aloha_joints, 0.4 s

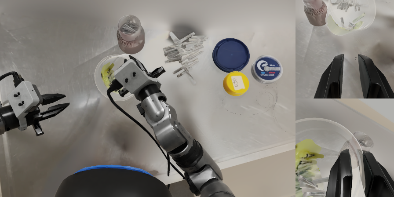R joints -37 -4 29 -24 -7 57 4, 351 27 149, 84 45 -29, 54 -76 37, 10. L joints 6 72 27 -23 -48 35 -53, 246 177 152, 45 -72 -52, -85 -53 1, 18. Camera 106 -21 700, 26 0 -96, 2 -100 0
[0.106, 1.256, 0.468, -0.401, -0.839, 0.604, -0.919, 0.22, -0.647, -0.074, 0.505, -0.427, -0.130, 1.001, 0.068, 0.12]

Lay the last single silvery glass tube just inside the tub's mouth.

[0.106, 1.256, 0.468, -0.401, -0.839, 0.604, -0.919, 0.21, -0.832, -0.085, 0.257, -0.287, 0.052, 1.254, 0.325, 0.00]
